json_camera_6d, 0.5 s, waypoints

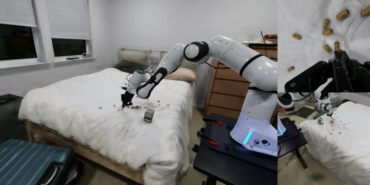R -127 111 1144, -41 73 54, 62 66 -43, 9. Camera 564, 4 -94 -35
{"arm": {"position": [-0.127, 0.111, 1.144], "rotation": [0.670, -0.158, 0.725, 0.618, 0.660, -0.427], "gripper": 0.009}}

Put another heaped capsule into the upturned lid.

{"arm": {"position": [-0.122, 0.108, 1.140], "rotation": [0.677, -0.155, 0.719, 0.612, 0.661, -0.434], "gripper": 0.000}}
